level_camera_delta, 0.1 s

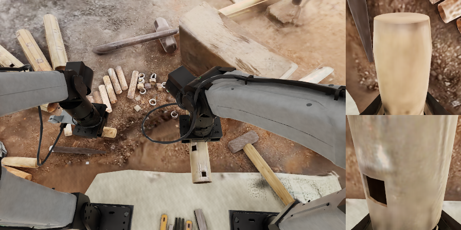R 63 516 177, 2 100 -2, 100 -2 4, 49. L -237 555 216, 0 100 -3, 14 3 99, 31. Camera 646, -1 90 44, 100 2 0

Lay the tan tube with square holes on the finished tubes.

R521485498506531502458 L537498497502503500469
